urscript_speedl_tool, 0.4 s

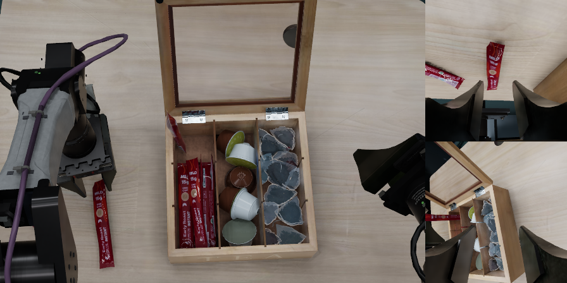R 233 875 266, -22 48 85, 77 62 -16, 55. L -189 1002 267, 7 99 -11, 98 -4 22, 38. Camera 1058, 0 95 32, 100 0 0

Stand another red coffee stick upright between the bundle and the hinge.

speedl(in_tool([-0.002, -0.002, 0.000, 0.01, -0.01, -0.01]), a=5) # right
rq_move(90) # right
speedl(in_tool([0.002, 0.002, 0.009, 0.04, -0.09, 0.03]), a=5) # left
rq_move(147) # left
